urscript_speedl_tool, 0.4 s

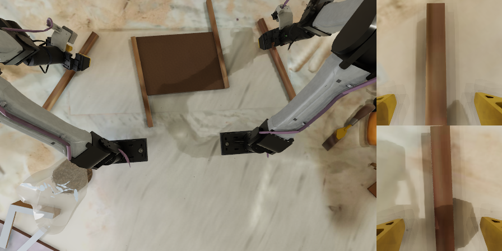R 377 646 392, -15 92 37, 93 0 36, 80. L -422 646 311, 28 84 46, 86 0 -51, 81. Camera 673, 4 100 3, 100 -4 0

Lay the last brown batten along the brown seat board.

speedl(in_tool([0.000, 0.001, 0.000, 0.00, -0.01, 0.00]), a=5) # right
rq_move(37) # right
speedl(in_tool([-0.001, 0.001, 0.000, 0.00, 0.00, 0.00]), a=5) # left
rq_move(37) # left
